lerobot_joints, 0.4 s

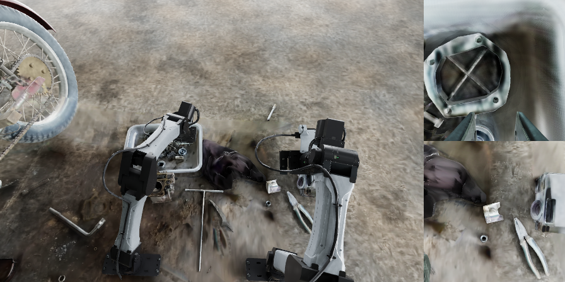R joints -12 77 97 -85 -7 -12, 270 -289 314, 45 3 -89, 3 -100 -2, 98. L joints -18 132 113 -49 -5 -15, 513 103 72, 36 -2 -93, -3 -100 1, 30. Camera -89 -40 972, 55 3 -84, 4 -100 -1
{"right_j1.pos": -12.0, "right_j2.pos": 76.5, "right_j3.pos": 97.2, "right_j4.pos": -84.8, "right_j5.pos": -6.8, "right_j6.pos": -12.0, "right_grip.pos": 100, "left_j1.pos": -17.9, "left_j2.pos": 132.4, "left_j3.pos": 112.6, "left_j4.pos": -49.5, "left_j5.pos": -5.3, "left_j6.pos": -15.0, "left_grip.pos": 30}

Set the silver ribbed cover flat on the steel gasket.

{"right_j1.pos": -12.0, "right_j2.pos": 76.5, "right_j3.pos": 97.2, "right_j4.pos": -84.8, "right_j5.pos": -6.8, "right_j6.pos": -12.0, "right_grip.pos": 100, "left_j1.pos": -17.7, "left_j2.pos": 136.8, "left_j3.pos": 116.7, "left_j4.pos": -47.7, "left_j5.pos": -6.4, "left_j6.pos": -14.6, "left_grip.pos": 30}
